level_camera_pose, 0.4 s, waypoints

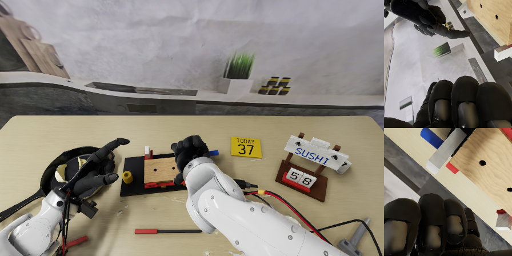R -12 526 363, -2 98 21, 10 22 -97, 87, tips -86 -107 182, -70 -226 187, -26 -129 97, -21 -133 86, 2 -125 79. L -173 446 299, 99 -17 0, 0 1 100, 83, tips -73 96 197, -49 201 201, -20 121 110, -9 124 99, -1 121 84. Camera 615, -1 72 70, 100 1 0
R497631341498598521510522403087t500500500i500500500m500500500r500500500l500500500 L457611325599483500500501600083t500500500i500500500m500500500r500500500l500500500

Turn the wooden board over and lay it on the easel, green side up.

R497640342498597522512522403089 L457611325599483500500500600086
